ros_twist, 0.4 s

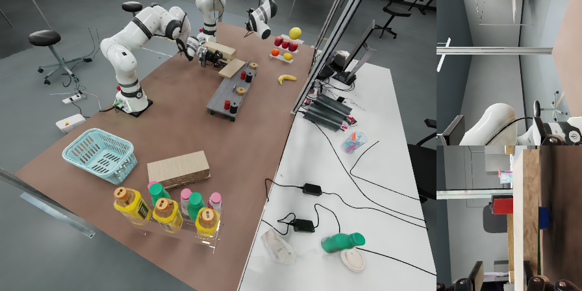R 342 139 116, 100 -2 -7, -7 0 -100, 46. L 362 456 352, -68 73 -5, 3 -3 -100, 74. Camera 857 -1146 874, -21 55 -81, 89 44 7

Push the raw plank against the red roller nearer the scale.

right_twist: {linear: {x: 0.072, y: 0.006, z: -0.001}, angular: {x: 0.00, y: 0.00, z: 0.00}}
right_gripper: {position: 0.046}
left_twist: {linear: {x: 0.000, y: 0.000, z: 0.000}, angular: {x: 0.00, y: 0.00, z: 0.00}}
left_gripper: {position: 0.074}
